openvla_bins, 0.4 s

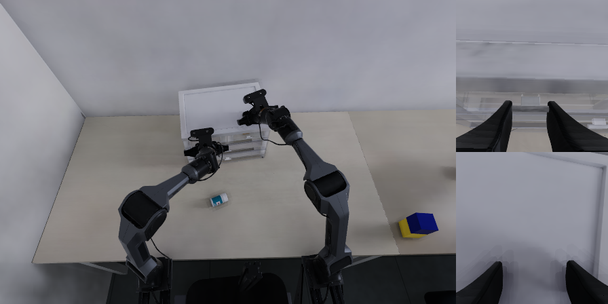R 90 -149 995, -30 -19 94, 91 -37 21, 51. L -86 -24 998, -12 -25 96, 99 -13 9, 29. Camera 1018, -1 -52 -85

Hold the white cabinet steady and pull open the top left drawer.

128 128 128 128 128 128 136 130 141 121 128 128 127 0
